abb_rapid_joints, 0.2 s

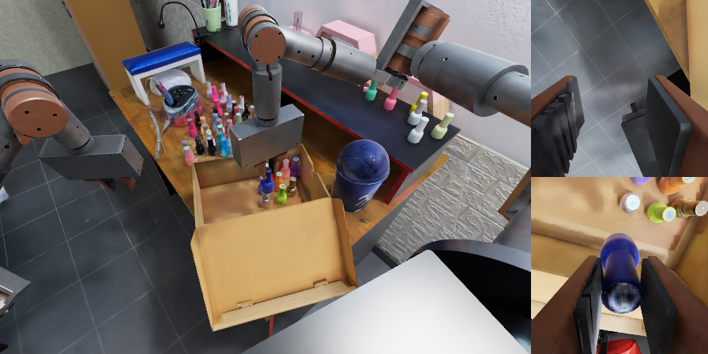R joints -10 64 28 -97 83 113 75, 502 -207 214, 0 -1 -100, 9 -100 1, 19. L joints -145 -95 137 -91 -36 119 -52, 617 112 204, 16 -7 -98, -36 -93 0, 33. Torso joints 542. Base. Head -25 50. Camera 146 -35 659, 58 -27 -76, -43 -90 0
T_ROB_R: MoveAbsJ [-10.4,64.4,27.8,-96.8,82.8,112.8,74.5], vmax, fine, tool0;
T_ROB_R: g_MoveTo 19.3;
T_ROB_L: MoveAbsJ [-144.7,-94.9,137.1,-91.1,-36.0,119.4,-52.0], vmax, fine, tool0;
T_ROB_L: g_MoveTo 33.5;
Set_torso [542.1];
Set_base [0.0,0.0,0.0];
Set_head [-25.0,50.0];

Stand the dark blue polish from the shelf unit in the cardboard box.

T_ROB_R: MoveAbsJ [-11.1,64.4,27.5,-97.0,81.9,111.9,74.5], vmax, fine, tool0;
T_ROB_R: g_MoveTo 11.7;
T_ROB_L: g_MoveTo 33.1;
Set_head [-24.9,49.9];
